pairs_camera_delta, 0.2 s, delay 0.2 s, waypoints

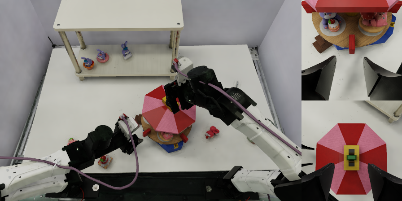R 86 -12 790, -49 -22 84, 80 -50 34, 61. L -54 132 886, 75 -30 60, 60 69 -41, 50. Camera 942, -1 -53 -85

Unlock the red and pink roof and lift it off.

R: position x=-1 y=+0 z=+0 rotation rx=-0.2 ry=+0.0 rz=-0.2 grip=-1 | L: position x=+2 y=-6 z=-5 rotation rx=+1.7 ry=+1.0 rz=-0.7
